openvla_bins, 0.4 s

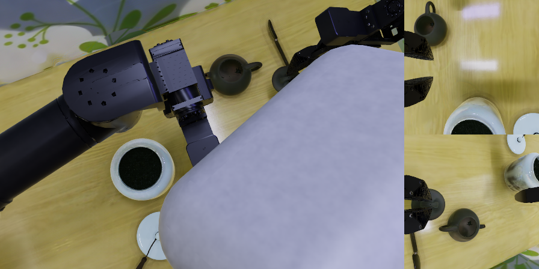R 180 -116 796, -51 26 82, -24 -96 16, 9. L -24 -53 766, 4 9 100, -94 35 0, 27. Camera 879, 0 -16 -99

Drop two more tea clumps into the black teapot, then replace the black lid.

128 128 128 128 128 128 0 71 192 112 132 114 137 72
